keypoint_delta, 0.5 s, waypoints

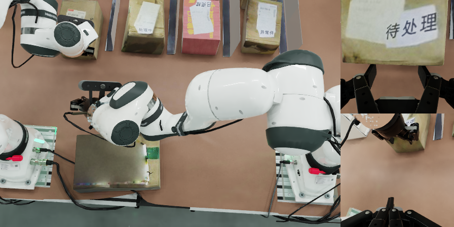R -282 982 371, -52 69 51, 85 50 18, 0. L -359 1079 610, -24 90 36, 96 28 -6, 72. Camera 1160, 1 95 31, 100 -1 0

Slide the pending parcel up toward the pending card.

R500500500500500500500500500 L503513535493495512502493512
